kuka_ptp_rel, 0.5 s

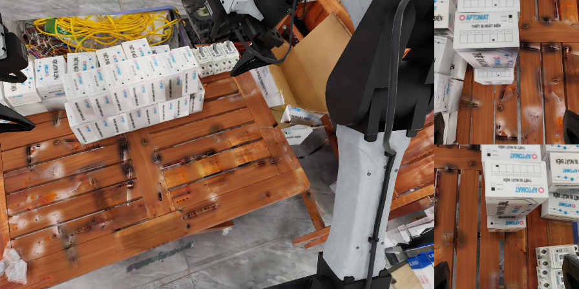R joints -4 133 128 -90 -35 -107, 435 -160 155, -4 58 -81, 98 17 8, 89. L joints 7 110 94 -73 36 89, 377 180 158, 9 -58 -81, -99 -15 -1, 89. Camera 54 1 568, 42 -21 -88, -24 -96 12

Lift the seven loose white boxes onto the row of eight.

END
